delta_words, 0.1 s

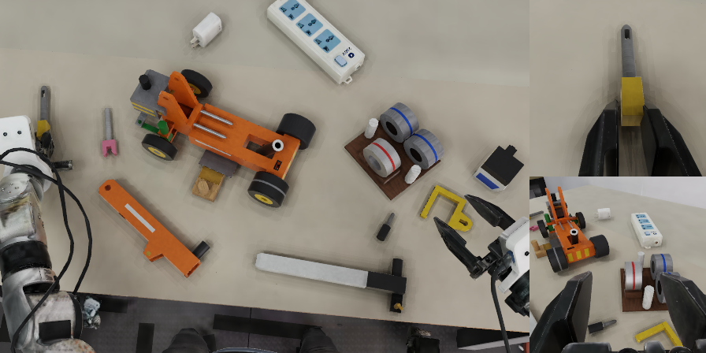R 243 775 211, -60 20 78, 79 0 61, 48. L -349 920 379, -8 57 82, 99 -1 11, 14. Camera 935, 0 95 32, 100 0 0

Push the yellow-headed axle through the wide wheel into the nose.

R right 0 L right 3 up 14 near 2 cw 1 close 14
